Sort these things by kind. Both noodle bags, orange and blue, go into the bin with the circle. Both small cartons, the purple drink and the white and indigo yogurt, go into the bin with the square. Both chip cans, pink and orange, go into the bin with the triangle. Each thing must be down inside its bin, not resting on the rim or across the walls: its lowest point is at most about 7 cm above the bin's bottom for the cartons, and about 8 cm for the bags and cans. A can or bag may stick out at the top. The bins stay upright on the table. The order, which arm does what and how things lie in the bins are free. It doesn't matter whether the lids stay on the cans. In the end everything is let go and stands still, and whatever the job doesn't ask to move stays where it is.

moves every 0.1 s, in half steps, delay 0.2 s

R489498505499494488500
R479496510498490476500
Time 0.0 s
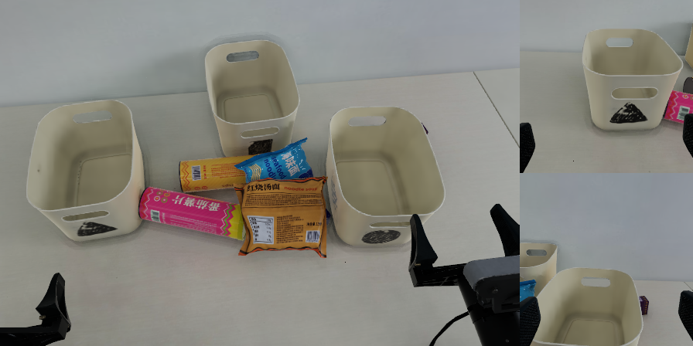C555 R567623316491498600599492509105 L416637296486528595598493517106

R473494513499486468500
R471488513502484464500
R473484511503486468500
R477484510503488472500
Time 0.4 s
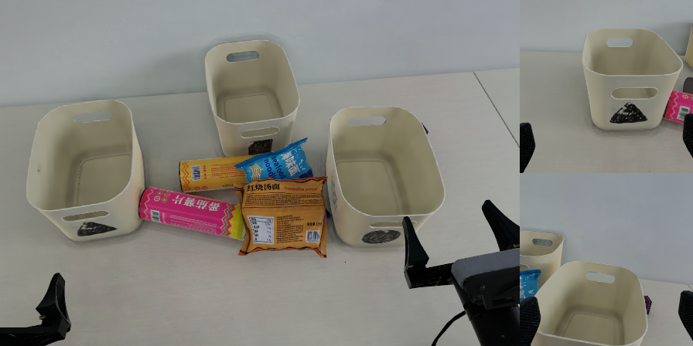C555 R564624317484502599597479516105 L416637296486528595598493517106

R479486510502490476500
R479486510504490476500
R479488510504490478500
R477488510504490478500
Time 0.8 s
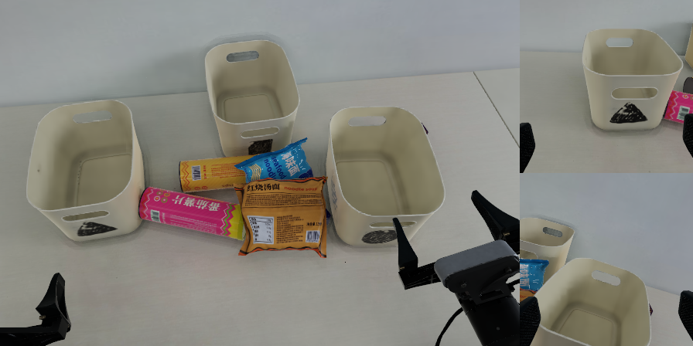C555 R560623319479505598592467522105 L416637296486528595598493517106

R475488512504488476500
R473488511505486472500
R466490515505482466500
R460492516506480460500
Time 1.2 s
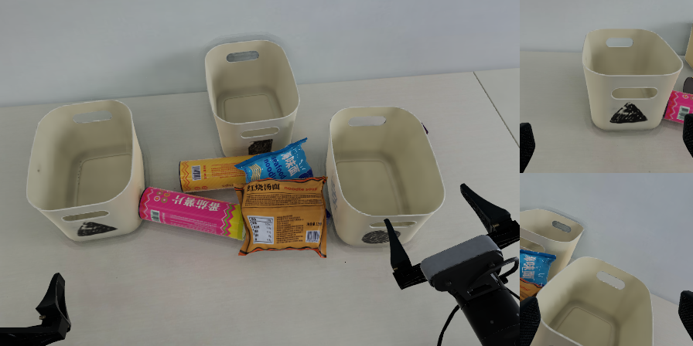C555 R557623320474508596585456527105 L416637296486528595598493517106

R462492516506480462500
R466492515505480466500
R471494511505482470500
R475496512505484474500
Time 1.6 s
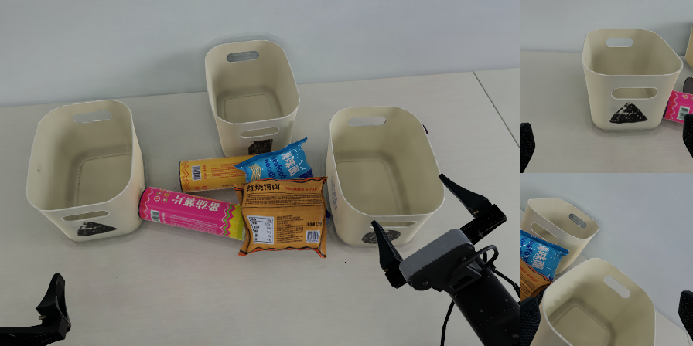C555 R551624322466513593571439535105 L416637296486528595598493517106

R475498510505482474500
R475498510504482476500
R473500511505478474500
R471504511505476472500
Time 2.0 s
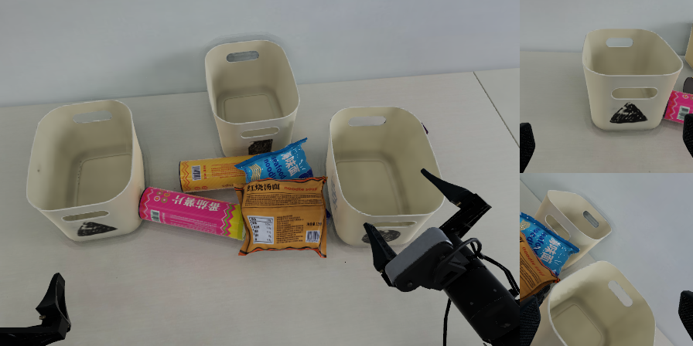C555 R547625323461517590558429539105 L416637296486528595598493517106

R469508509505472468500
R465514505505468466500
R466518503505468468500
R470518503505472470500
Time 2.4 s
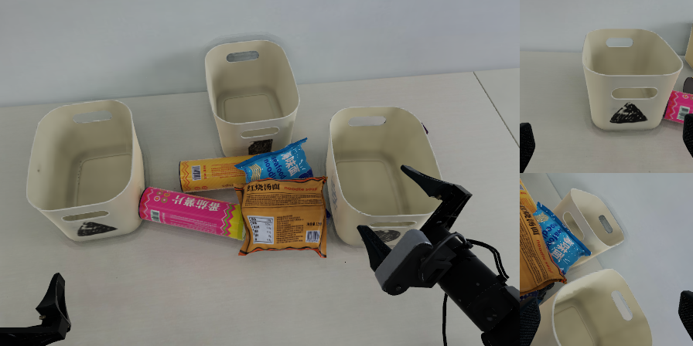C555 R543627324452523585538418543105 L416637296486528595598493517106

R474520503507472469500
R478524504507472469500
R478528502509470469500
R478530500509468469500
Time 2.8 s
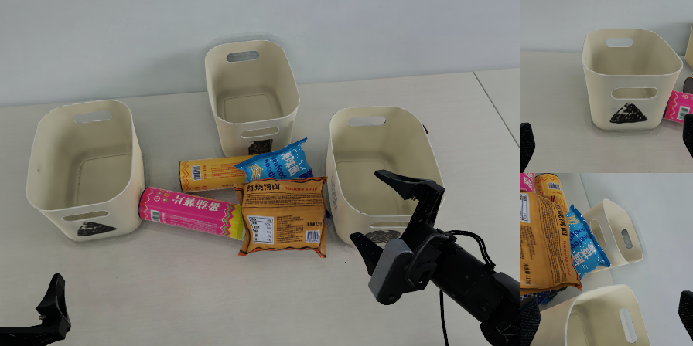C555 R538631324444530577516412545105 L416637296486528595598493517106

R480532498511468469500
R480534498513468469500
R480536498513468471500
R482538498515468471500
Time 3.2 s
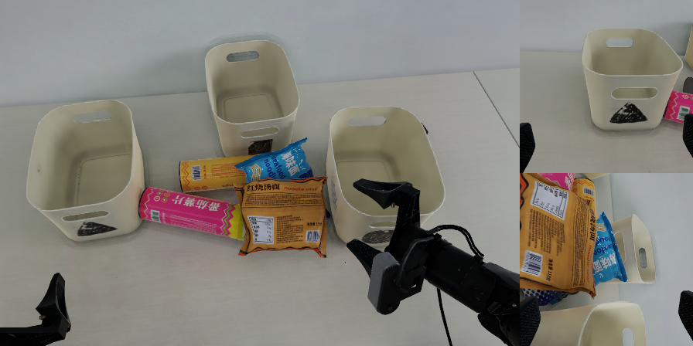C555 R535637323437537568492409541105 L416637296486528595598493517106

R484538500515468473500
R484540500517470476500
R484540502516470478500
R483542504518472478500
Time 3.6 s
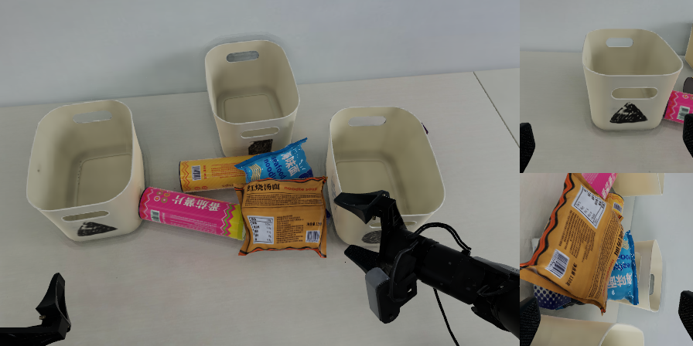C555 R532644322431543559470410531105 L416637296486528595598493517106

R483540504518474480500
R485534507516478483500
R489524505511484489500
R489518507511486493500
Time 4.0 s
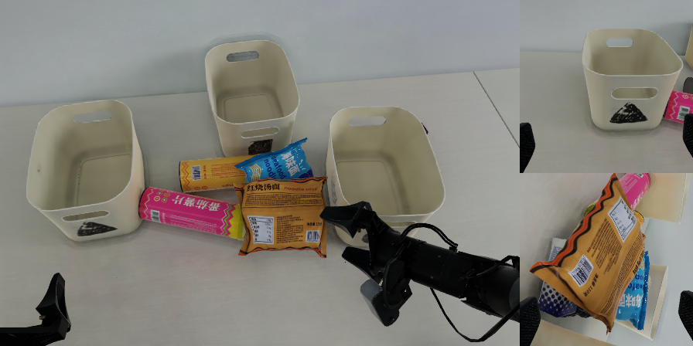C555 R530652322428547552455412518105 L416637296486528595598493517106

R489514507511488495500
R489512509511490495500
R493508509506494497500
R493508511506494497500
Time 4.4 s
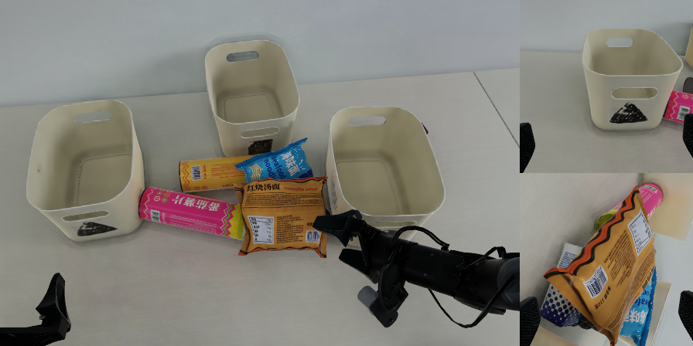C555 R528655322427548548450414509105 L416637296486528595598493517106

R493510511508494497500
R491512511510492497500
R493506509506496499500
R495502508
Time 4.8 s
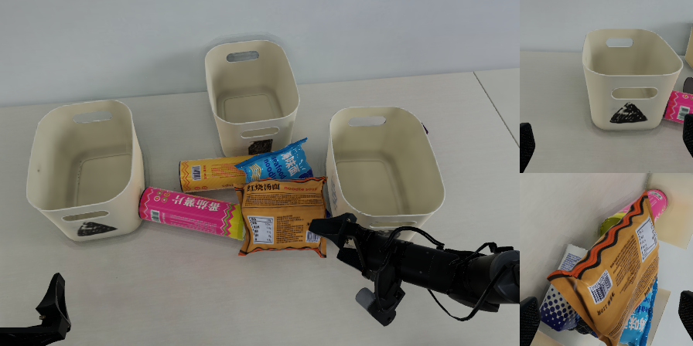C555 R527657322426548547447415503105 L416637296486528595598493517106

R497498508
R499500508
R499500506
R499500506
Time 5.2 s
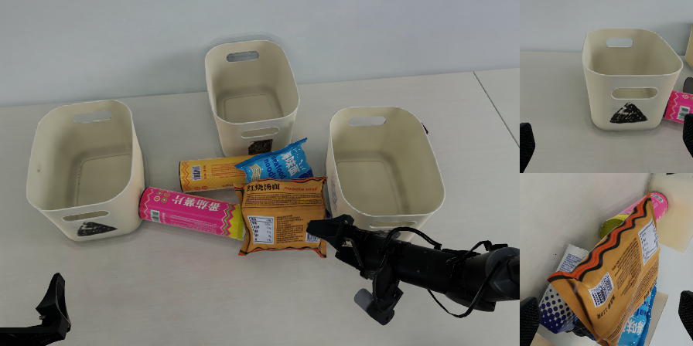C555 R527658323426548547446416502105 L416637296486528595598493517106

R499500506
R500498504
hold
hold
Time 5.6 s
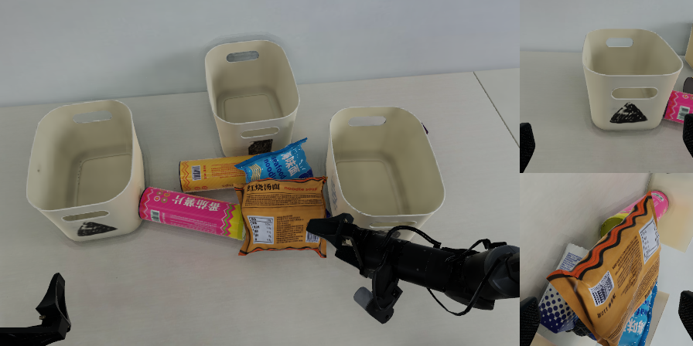C555 R527658323426548547447415502105 L416637296486528595598493517106

hold
R480514514500502502500
R463526528498506504500
R471522527500506504500
R473518529502506502500
R471518525
